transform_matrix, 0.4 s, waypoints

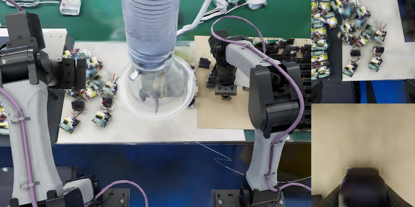R 363 -195 24, -4 -21 -98, -99 13 1, 40. L 268 274 293, 45 0 -89, -1 -100 0, 90. Camera -86 44 909, 41 0 -91, 1 -100 0
right matrix: -0.122 -0.992 -0.040 0.363 -0.970 0.128 -0.206 -0.195 0.210 0.014 -0.978 0.024; gripper: 0.040
left matrix: 0.895 -0.006 0.447 0.268 -0.007 -1.000 0.001 0.274 0.447 -0.004 -0.895 0.293; gripper: 0.090

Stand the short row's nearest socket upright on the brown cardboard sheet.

right matrix: -0.019 -1.000 -0.019 0.357 -0.978 0.023 -0.208 -0.195 0.208 0.015 -0.978 0.086; gripper: 0.030
left matrix: 0.895 -0.007 0.447 0.268 -0.008 -1.000 0.000 0.274 0.447 -0.004 -0.895 0.293
